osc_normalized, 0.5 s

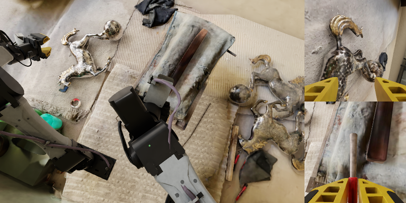R 279 53 300, 68 12 -73, 5 -99 -11, 9. L 384 625 127, 80 -3 -60, 60 -3 80, 40. Camera 144 5 782, 24 10 -97, 37 -93 0

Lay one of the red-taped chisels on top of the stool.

[0.728, -0.019, -0.036, -0.042, 0.143, -0.272, 1.00, 0.000, 0.000, 0.000, 0.000, 0.000, 0.000, 0.15]
